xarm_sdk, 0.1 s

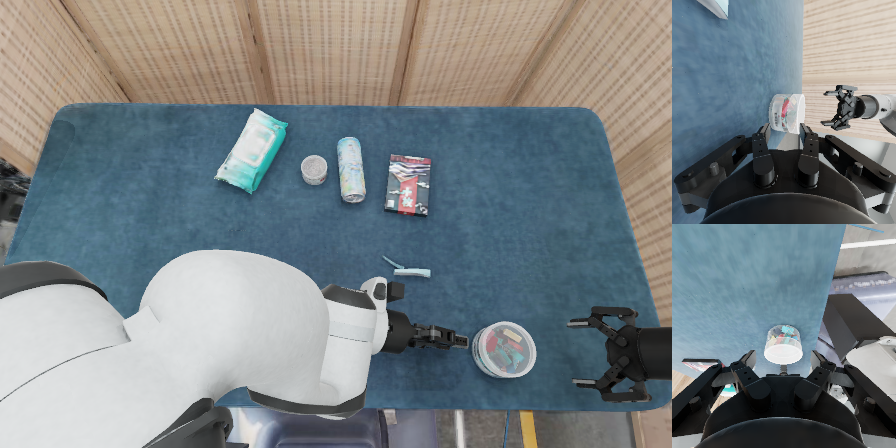R 303 -439 124, 3 56 -83, -100 5 -1, 85. L 312 -241 65, -5 -93 -37, -2 -37 93, 46. Camera 217 -28 848, 38 2 -93, 7 -100 1
right.set_servo_cartesian([303.0, -438.8, 124.3, -179.4, 33.9, -92.3])
right.set_gripper_position(849)
left.set_servo_cartesian([312.3, -241.1, 64.7, 111.5, 0.0, -2.9])
left.set_gripper_position(464)

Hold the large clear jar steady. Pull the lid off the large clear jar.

right.set_servo_cartesian([303.8, -438.1, 121.9, -179.7, 35.1, -92.1])
left.set_servo_cartesian([312.6, -249.5, 59.5, 109.9, 0.1, -1.9])
left.set_gripper_position(460)
